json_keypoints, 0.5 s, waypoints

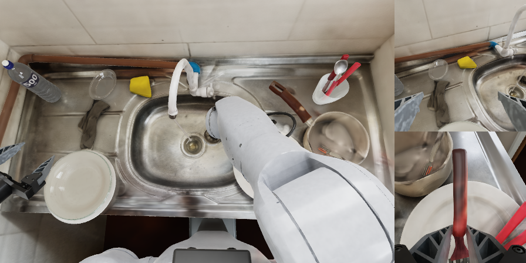R 273 -189 124, -18 -58 -80, -96 27 2, 13. L 253 403 285, 76 -29 -58, -37 -93 -1, 83. Camera 157 1 837, 26 5 -97, 0 -100 -6
{"right": {"points": [293.8, -119.7, 220.2, 288.5, -193.4, 124.2, 256.9, -184.5, 124.7]}, "left": {"points": [161.3, 438.2, 354.1, 233.9, 355.2, 284.2, 271.6, 450.6, 285.5]}}

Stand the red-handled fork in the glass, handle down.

{"right": {"points": [296.9, -117.3, 234.9, 286.8, -187.9, 137.8, 267.6, -182.3, 137.8]}}
